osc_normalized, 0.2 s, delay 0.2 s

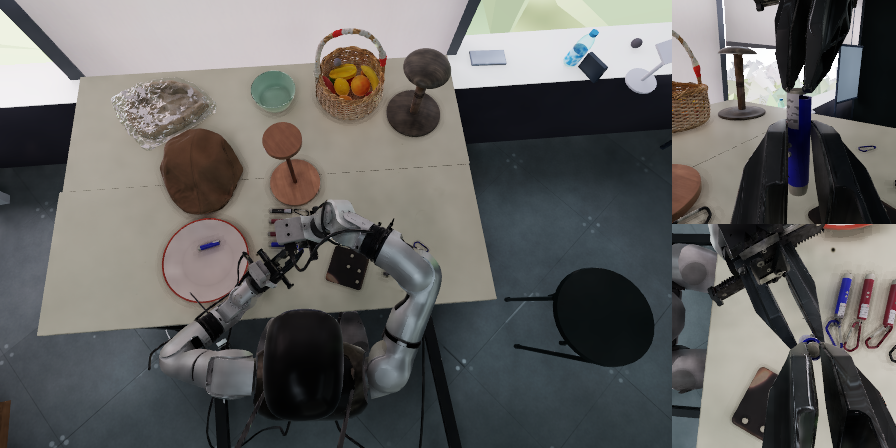R 267 30 183, -10 48 -87, 98 19 -1, 7. L 260 40 150, 60 -76 25, -79 -62 1, 12. Camera 62 -43 989, 30 -1 -95, -1 -100 1

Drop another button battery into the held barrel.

[0.000, 0.000, 0.000, 0.000, 0.000, 0.000, 0.58, 0.000, 0.000, 0.000, 0.000, 0.000, 0.000, 1.00]
